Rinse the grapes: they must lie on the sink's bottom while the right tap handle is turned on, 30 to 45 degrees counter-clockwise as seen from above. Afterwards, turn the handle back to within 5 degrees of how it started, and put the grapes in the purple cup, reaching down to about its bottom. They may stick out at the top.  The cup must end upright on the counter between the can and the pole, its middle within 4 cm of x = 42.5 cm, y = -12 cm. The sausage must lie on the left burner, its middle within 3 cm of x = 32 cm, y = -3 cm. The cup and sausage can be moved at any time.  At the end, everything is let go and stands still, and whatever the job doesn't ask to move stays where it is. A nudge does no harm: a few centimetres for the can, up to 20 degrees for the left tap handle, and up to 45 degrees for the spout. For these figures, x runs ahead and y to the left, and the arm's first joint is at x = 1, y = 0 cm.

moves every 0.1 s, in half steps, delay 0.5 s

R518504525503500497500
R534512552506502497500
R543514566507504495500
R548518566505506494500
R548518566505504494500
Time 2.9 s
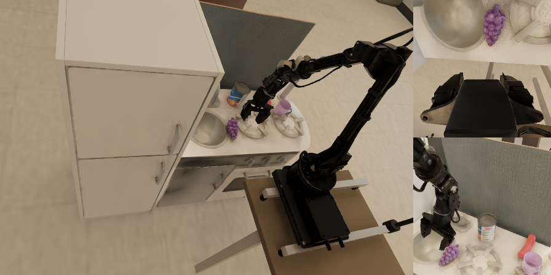C551 R583646381486596476404481481052

R548518566505504494500
R547518564507504495500
R547518564507504495500
R547518564504504496500
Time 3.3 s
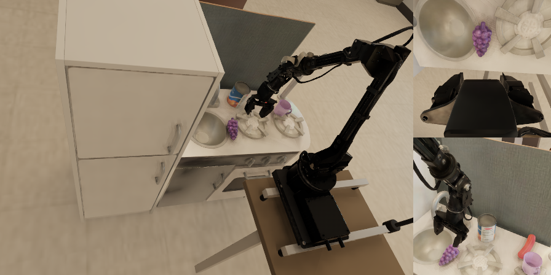C551 R588646390487597480403483482052

R547520564504504496500
R547520561505502494500
R547520561505502494500
R547520561505504494500
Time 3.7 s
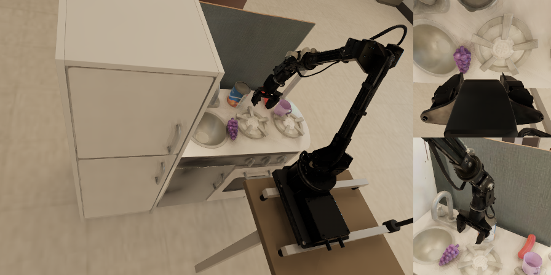C551 R597648404490598486402487483052

R550522561505504494500
R548522563505502494500
R548524560504502496500
R530520535
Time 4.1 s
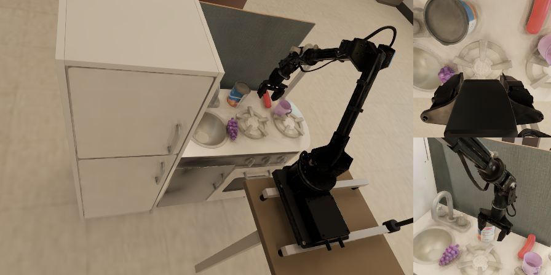C551 R605649417492599491402491483052

R528524528503504497500
R527528533504502496500
R527530536504502496500
R521526519
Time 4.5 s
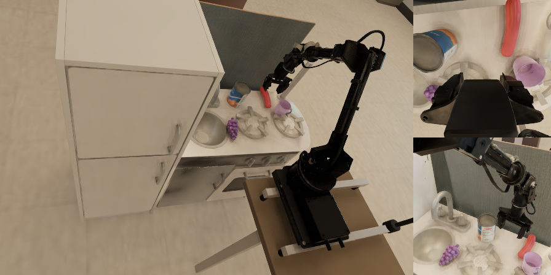C551 R613651430495600495401494484052

R515526513
R513526515500500497500
R515528513
R513526509500500497500
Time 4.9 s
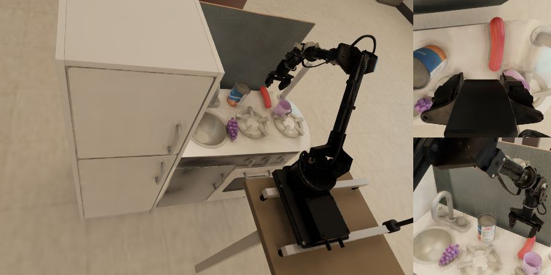C551 R616653435496600498401496485052

R512524508
R512522508501502499500
R513524509
R513524509503502497500
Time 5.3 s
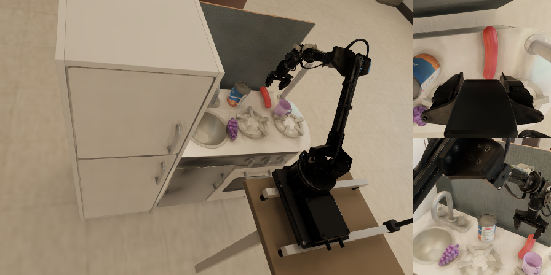C551 R618656439497600499401497486052

R509518505
R507514501
R506512503
R506512503
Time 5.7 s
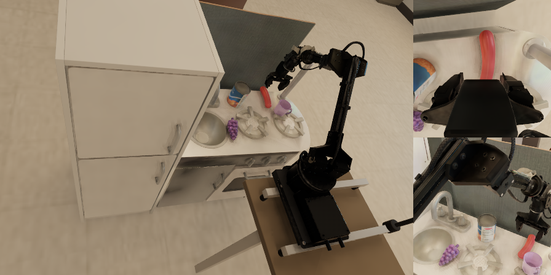C551 R620659441498600500401498486052

R506512503
R506510503
R503508500
R504504501
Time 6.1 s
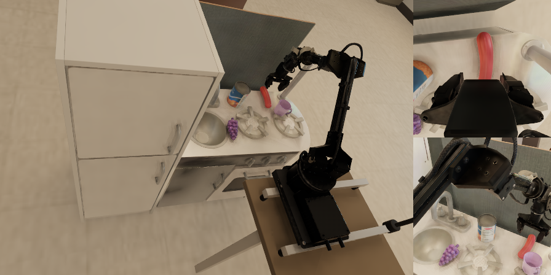C551 R620660441498600500401498486052

R504502501
hold
hold
hold
hold
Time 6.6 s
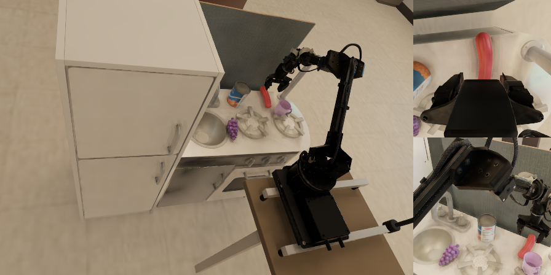C551 R621661441499600500401499486052

R500524500
R502546504
R501558499
R501558496
R501546499
R501540499
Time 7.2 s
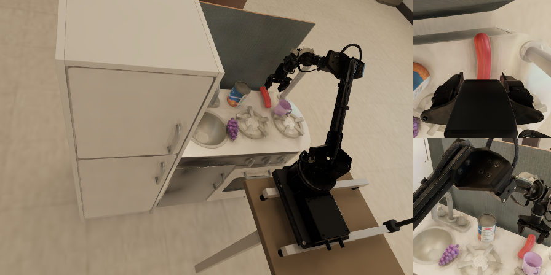C551 R621661442499600501401499486052

R501524499497502500460
R501508499497502500460
R501498499500500500462
R500498497500500500475
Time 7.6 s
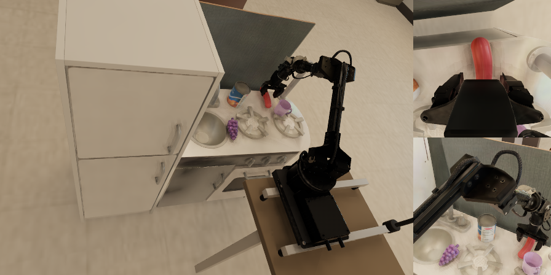C551 R621671442499600500401499486052

R500498497499500501475
R500496500500500500475
R501470496
R498444496
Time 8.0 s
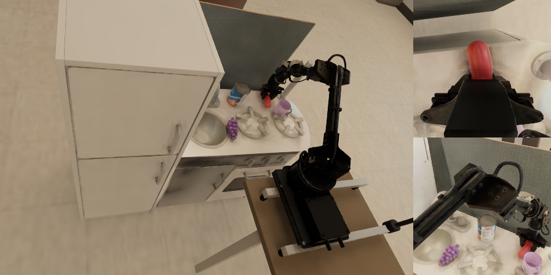C551 R621675443499600501401499486025

R499434499
R500428506
R500458500
R500482500
R500496497
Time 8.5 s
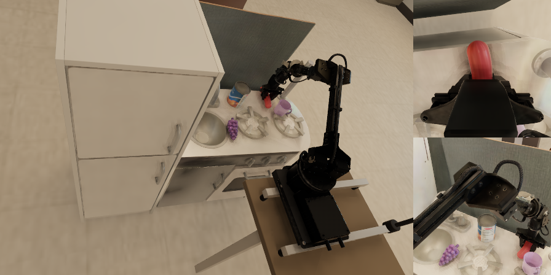C551 R621674441499600500401499486025

R500496497
R500498497
hold
hold
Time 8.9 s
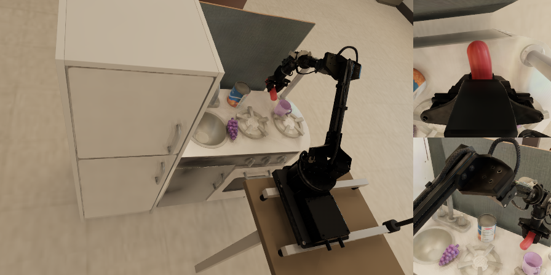C551 R621664442499600501401499486025

hold
hold
hold
hold
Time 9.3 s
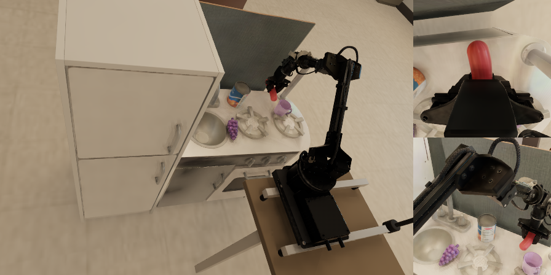C551 R621664442499600501401499486025

R480498477500502500490
R460496455
R452492446501504501490
R453490444
R453490439501502501490
R456492438
R457492440501502499490
R456492441503504500490
R457494440
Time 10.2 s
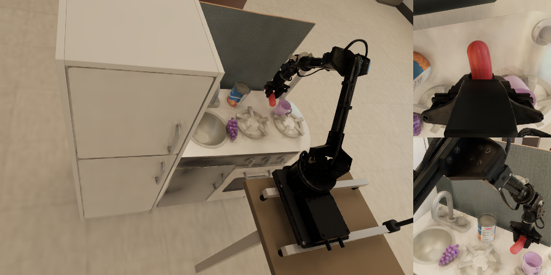C551 R617663430500600499401500490025

R462494444501502501490
R471496466
R476510478
R481522480503504503490
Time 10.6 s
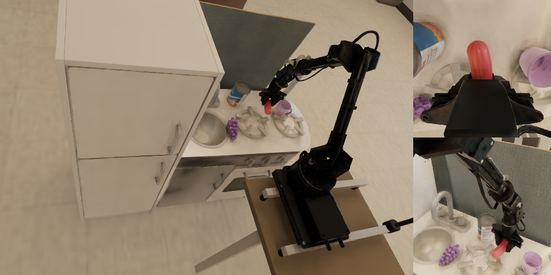C551 R610662417501600499400501493025

R482526478
R485524481
R488520484500504500490
R490522491
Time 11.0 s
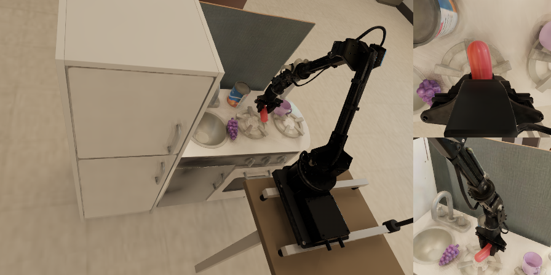C551 R606662410501600499400501493025

R491524498
R493524499
R493522502
R494522503
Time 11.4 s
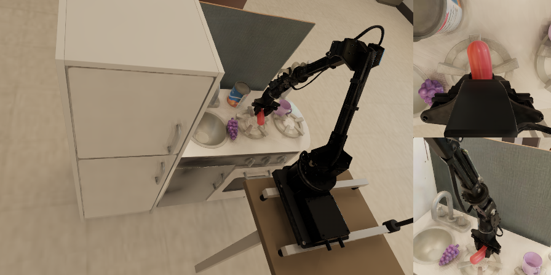C551 R603664407500600502400500495025

R493516505
R493510502500500500517
R493506502500500500517
R494506503501500501513
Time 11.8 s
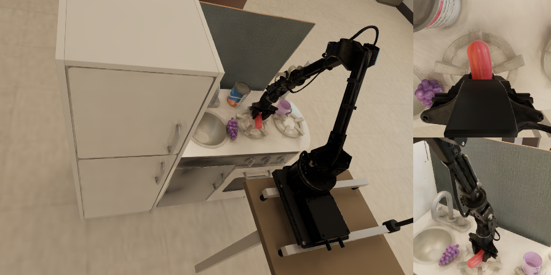C551 R603668405500600500400500495025

R493506502
R494508500
R496504502
R496502502
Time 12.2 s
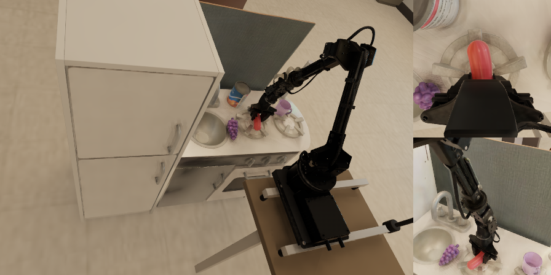C551 R603669406500600499400500496033

hold
hold
hold
hold
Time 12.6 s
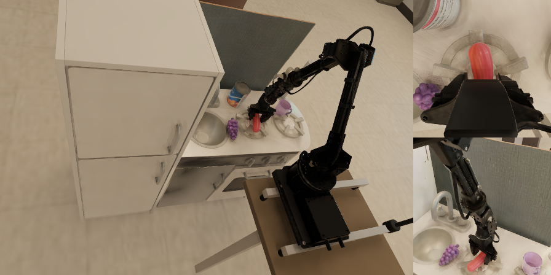C551 R603670406500600499400500496040

R500472497500504500500
R501446493500508500500
R510428504500510500500
R518422516501510499500
R532440527501512499491
R543456533503514500491
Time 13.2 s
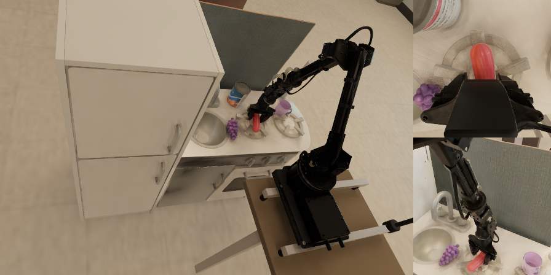C551 R602670406500600500400500496040

R554478538501514499494
R557494538501512499500
R559502540501510499500
R560504535497510497500
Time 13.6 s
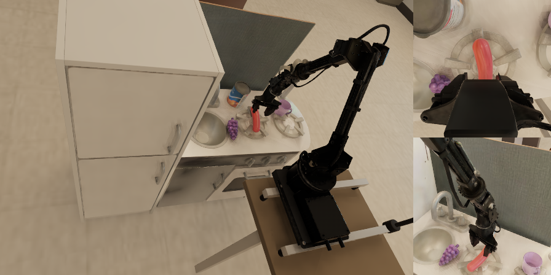C551 R603658407499600498400499503037

R555504531496510499500
R548502527499508499500
R539504519
R524502509
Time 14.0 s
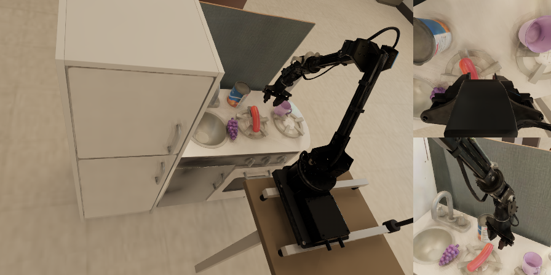C551 R612654416498600502401498513031

R522502506497502497500
R523502507
R526500507497502497500
R524500506
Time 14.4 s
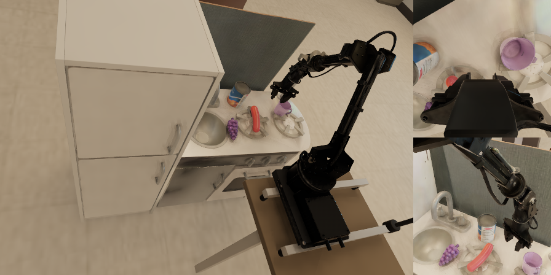C551 R619654422498600502402498518031

R523500505497502497500
R520500505499502499500
R520502505
R518502501
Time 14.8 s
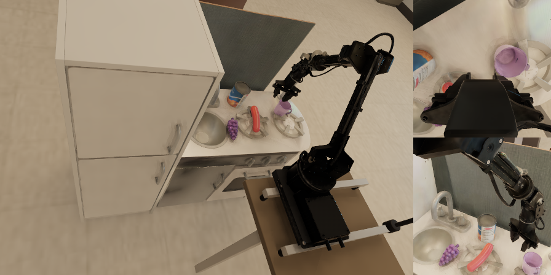C551 R622655425499600502402498520031

R513500498
R508500494
R507500495
R507500495
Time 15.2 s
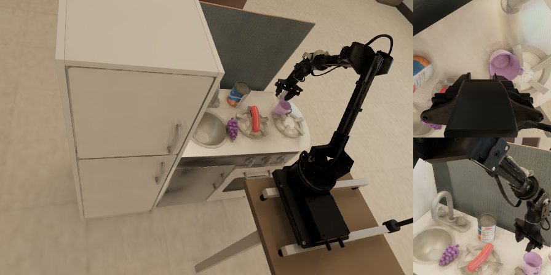C551 R625655427499600502402498522031

R507498495
R506498497
R504498498
hold
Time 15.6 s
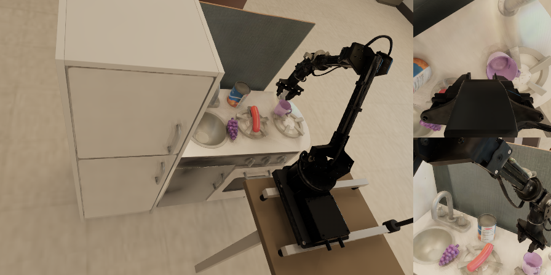C551 R625655428499600502402498522031

hold
hold
R504530493
R505560488
R505546491
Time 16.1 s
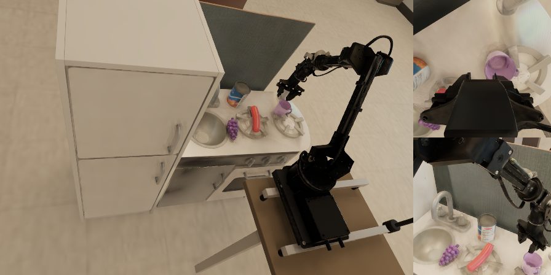C551 R626655427499600501402499522031

R501538496
R502534507
R500528503500502500469
R500512503500502500469
R500500506503502500483
R500500503501500501495
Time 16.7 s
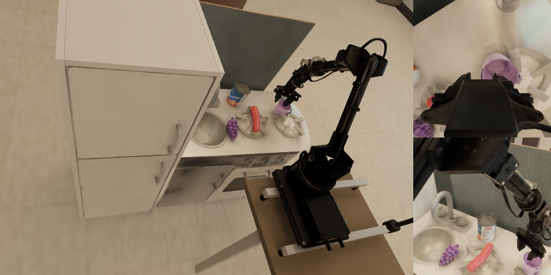C551 R627662426499600501402499522031

R500500503501502501495
R499500501500502500495
R499478499
R497454497
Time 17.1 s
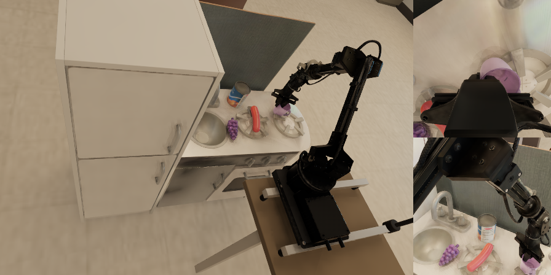C551 R627666426499600499402499522006

R498446496
R500436503
R500462500
R500482500
R501496496
R498496496
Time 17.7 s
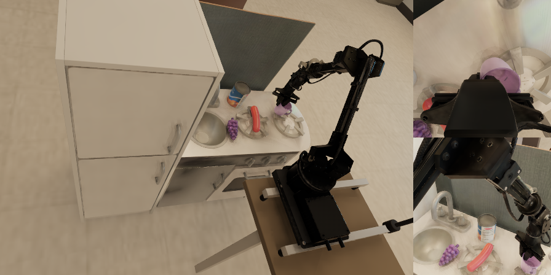C551 R627661426499600499402499521006

R498496496
R500494497
R500494500
hold
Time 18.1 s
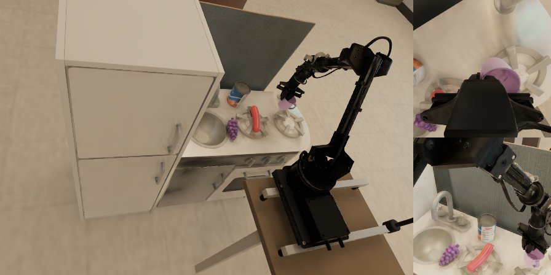C551 R627657427499600500402499521006

hold
hold
hold
R475502518
R451504536
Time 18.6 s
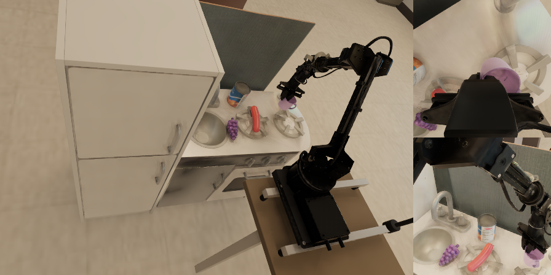C551 R627656426499600500402499521006

R441506544
R433510544
R444526535
R455532532
R470528518
R481532509
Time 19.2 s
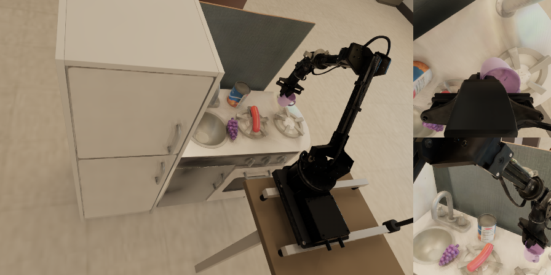C551 R622654431499600501403499524006

R489536506
R492534506
R490532505
R490524505
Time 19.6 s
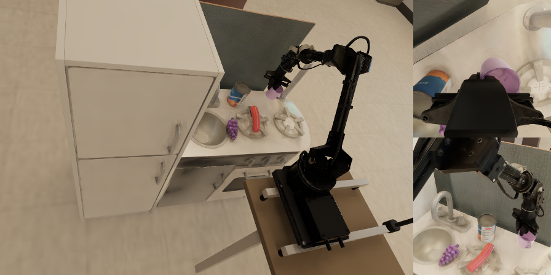C551 R614658437499600500403499523006

R492518503
R493518505
R494520503
R494524500
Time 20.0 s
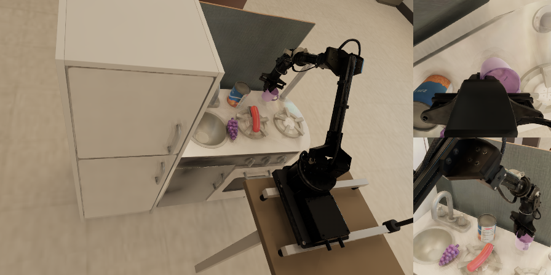C551 R613663438499600499403499523006

R494524500
R494518503503500500519
R494510503503500500519
R494506503500498500514
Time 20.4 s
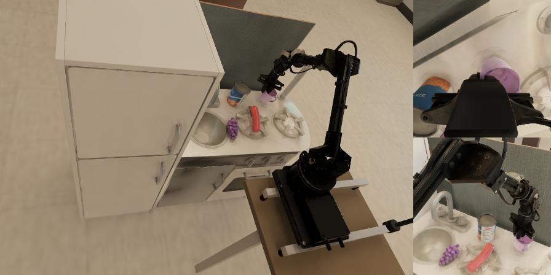C551 R613664438499600499403499523006

R494508500
R494508500
R494508500
R496506499
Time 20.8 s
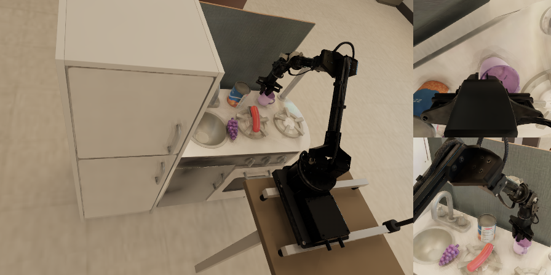C551 R613667438499600499403499523016

R499506499
hold
hold
hold
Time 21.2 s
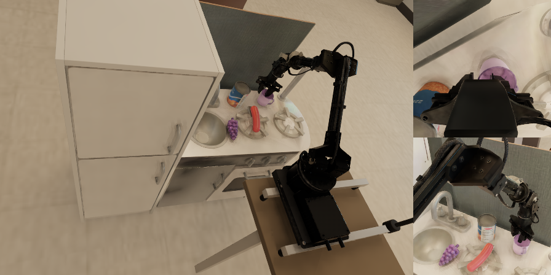C551 R613667439499600500403499523024

hold
R500470497501496499500
R500440497500494497500
R489426485498492496528
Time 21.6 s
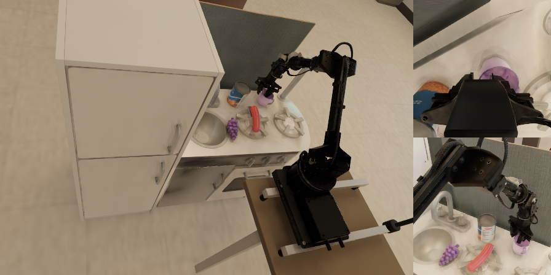C551 R612668438499600499403499523024

R479422476501490496528
R467452459500490497515
R458476448500490497500
R456490441498490496500
R455488443500490497500
R453488444500490497500
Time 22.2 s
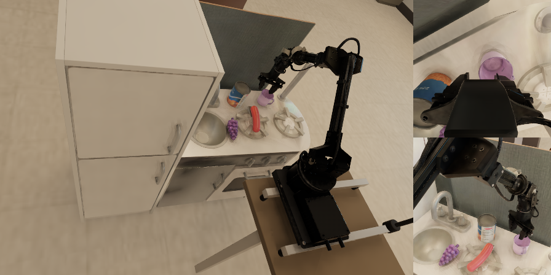C551 R611658436502600499402502518049

R458488443500492497500
R456490441500492497500
R456488444501490496500
R453490441501490496500
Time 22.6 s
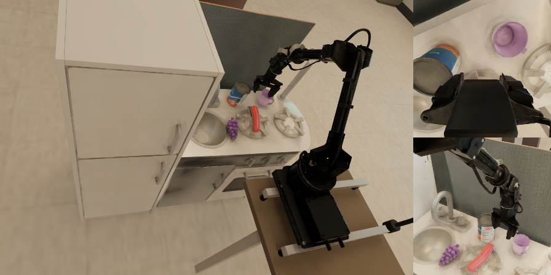C551 R604656425504600496401505512051

R453492441501490499500
R456496447501490499500
R461498457500492497500
R470500465501494499500
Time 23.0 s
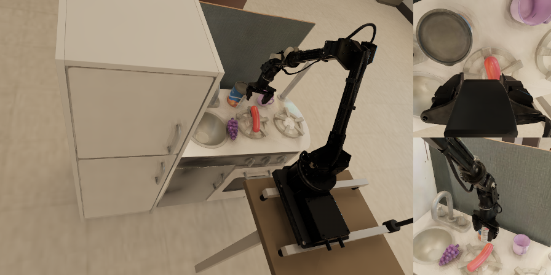C551 R595656412508600494400508506051

R482498481
R487500485500496500500
R488502486
R488506484
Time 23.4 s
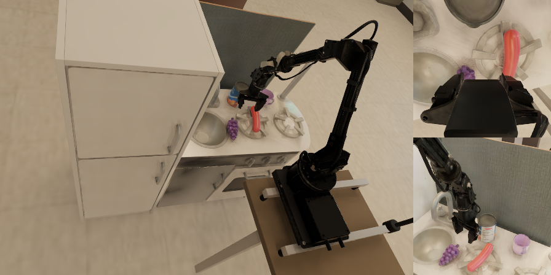C551 R586656402511599494401511500051

R489506485500498500500
R491506486
R489506488
R491504489501498499500
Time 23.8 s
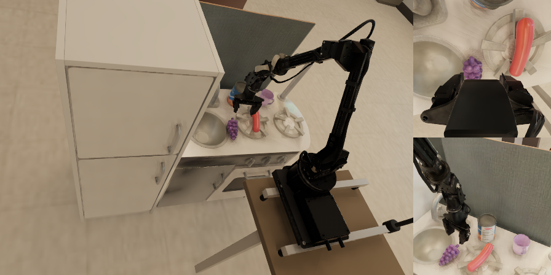C551 R583657398511599494401511497051

R492504488
R492502490
R498502493
hold
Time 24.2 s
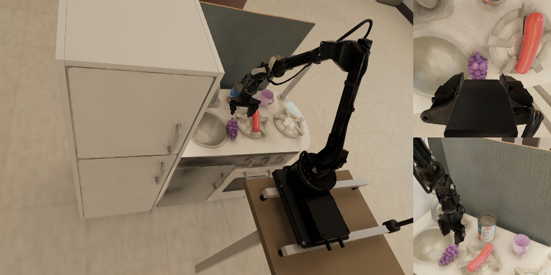C551 R581658397511599495401511497051

hold
hold
R504528496
R507558490
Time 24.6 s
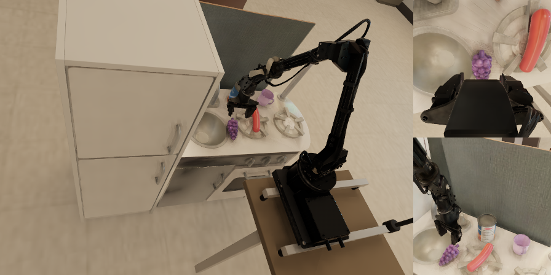C551 R579658395512599496401512495051

R509566487
R509558487
R508546500
R510544509
R509528508497500500460
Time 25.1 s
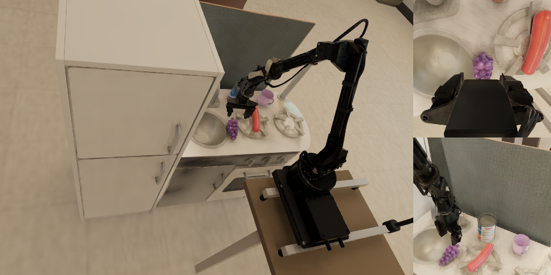C551 R579663395511599498401511496051

R504510504500500500460
R502500504501502501462
R502500504500500500463
R502500504500500500463
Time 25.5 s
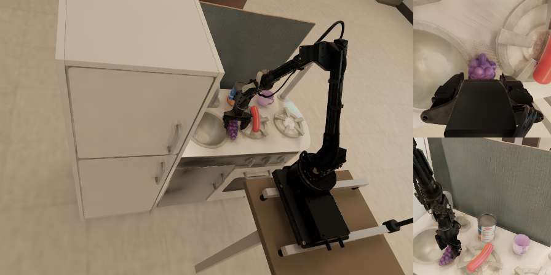C551 R581673393513599495401512494051

R503474503
R506448497
R503436497
R499432501
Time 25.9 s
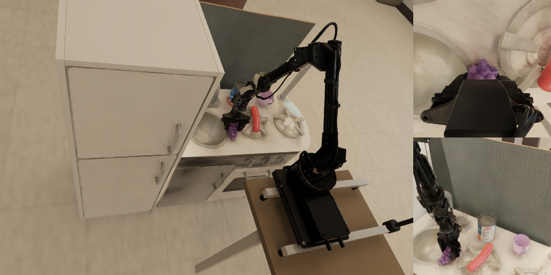C551 R581675393513599495401513494038

R500458500
R499482501
R501496496
R501496496
R501496496
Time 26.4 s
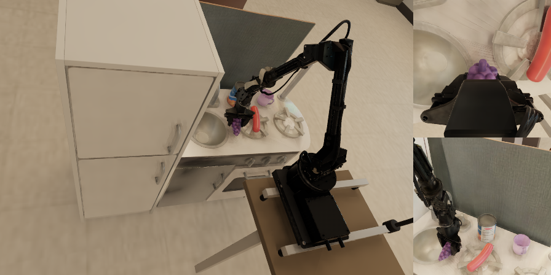C551 R582667394513599495401513493038

R500496497
R500496497
hold
hold
hold
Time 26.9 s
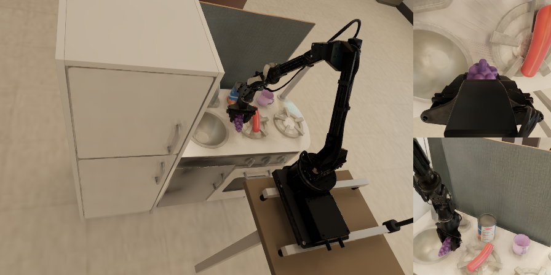C551 R582664394513599496401513493038

hold
R493502502499516504490
R485506505497532506490
R482506505497536506490
